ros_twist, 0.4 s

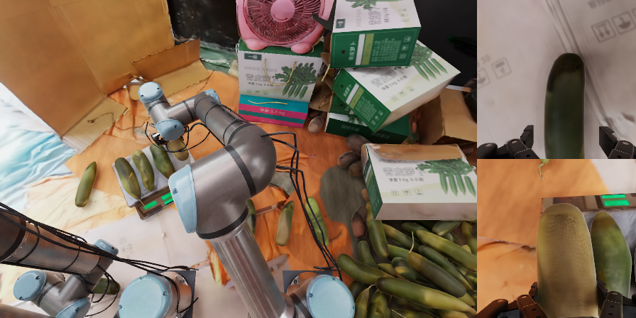R 581 277 199, 0 0 -100, -51 86 0, 67. L 34 564 62, 0 0 -100, -100 6 0, 80. Camera 26 -18 1126, 45 2 -89, 0 -100 -2

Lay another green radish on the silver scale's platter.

right_twist: {linear: {x: 0.000, y: 0.001, z: -0.100}, angular: {x: 0.00, y: 0.00, z: 0.00}}
right_gripper: {position: 0.027}
left_twist: {linear: {x: -0.001, y: -0.001, z: -0.047}, angular: {x: 0.00, y: 0.00, z: 0.00}}
left_gripper: {position: 0.081}
